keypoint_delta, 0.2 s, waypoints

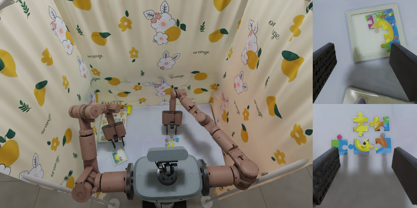R 86 1220 565, -2 86 -51, -100 -2 2, 60. L -310 1205 460, 14 87 -47, -96 1 -27, 60. Camera 1288, -2 82 57, 100 3 0

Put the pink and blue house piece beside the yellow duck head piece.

R501500502506500501497502501 L500500500496500499504500502
